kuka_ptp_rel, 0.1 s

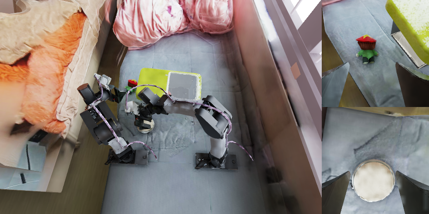R joints 58 108 72 -18 -29 -33, 183 182 79, -14 69 -71, 98 19 -1, 86. L joints 38 88 37 20 67 23, 350 316 137, 84 -51 -20, -50 -86 9, 86. Camera -195 39 940, 48 3 -88, 5 -100 -1

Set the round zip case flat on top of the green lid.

R: GRIP(86.6)
L: PTP_REL {A1 -0.04, A2 0.01, A3 -0.02, A4 -0.06, A5 -0.01, A6 0.03}
L: GRIP(87.0)
